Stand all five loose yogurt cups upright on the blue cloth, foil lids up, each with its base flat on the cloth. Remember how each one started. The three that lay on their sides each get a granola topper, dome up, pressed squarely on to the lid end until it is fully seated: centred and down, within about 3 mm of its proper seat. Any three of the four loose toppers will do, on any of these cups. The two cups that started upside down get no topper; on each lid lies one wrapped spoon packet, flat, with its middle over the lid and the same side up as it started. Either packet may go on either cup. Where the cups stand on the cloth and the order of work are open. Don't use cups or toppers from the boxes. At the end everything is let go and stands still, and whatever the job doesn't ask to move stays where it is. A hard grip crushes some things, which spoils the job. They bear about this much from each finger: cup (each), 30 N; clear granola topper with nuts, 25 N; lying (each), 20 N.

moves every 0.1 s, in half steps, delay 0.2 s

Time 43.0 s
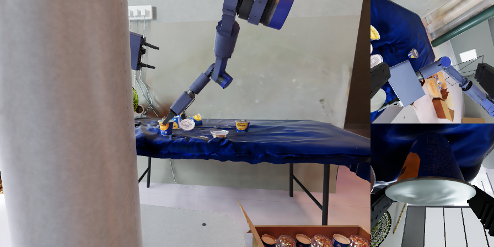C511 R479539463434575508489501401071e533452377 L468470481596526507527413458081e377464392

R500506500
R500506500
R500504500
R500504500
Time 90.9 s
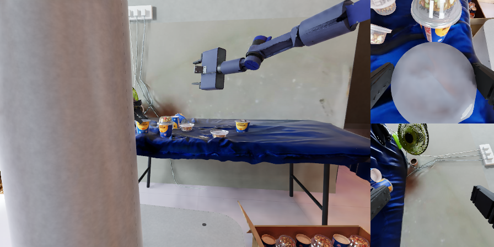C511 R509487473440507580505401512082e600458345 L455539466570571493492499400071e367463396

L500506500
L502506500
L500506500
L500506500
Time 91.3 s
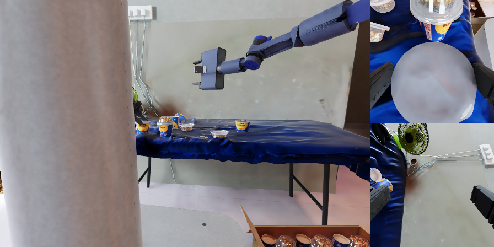C511 R509487473440507580505401512082e600458345 L455540466570571493492499400071e368463396

L500506500
L500506500
L500500500
L500500500
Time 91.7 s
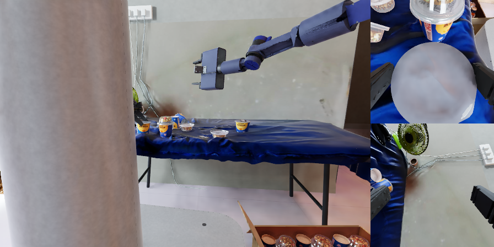C511 R509487473440507580505401512082e600458345 L456541467570571493492499400071e368463397

hold
hold
L500500500500500500514
L500500500500500500511
L500502500500500500506
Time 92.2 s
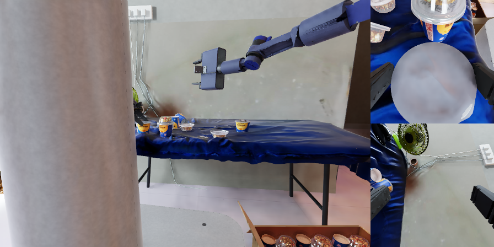C511 R509487473440507580505401512082e600458345 L456541467570571493492499400073e368463397

hold
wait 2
L486452501
L472406503
L478440502
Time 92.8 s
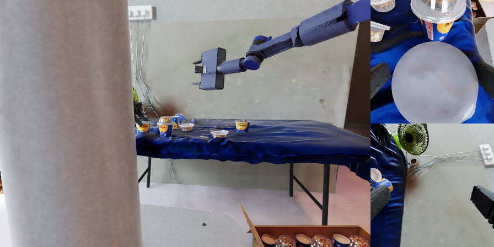C511 R509487473440507580505401512082e600458345 L455539467570571493492499400081e368463397

L492488499
hold
hold
hold
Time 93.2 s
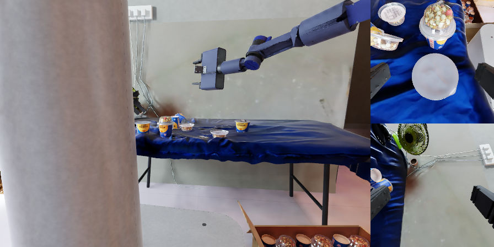C511 R509487473440507580505401512082e599458345 L452529468570571494492499400081e364463395

R506506513494506503500e490504502
R523524547482520513500e472510511
R543550579469538528500e448516526
R559578597453552541500e427520536
R558608591439560554500e411518545
R539630568433562555500e399514549
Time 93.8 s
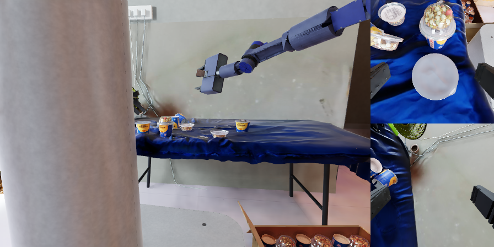C511 R517495485456514589525407527082e592460349 L452529468570571494492499400081e364463395

R506644533426560563500e393508550
R463642499425554567500e393500550
R427626469428546562500e401492547
R408596454437536554500e416488540
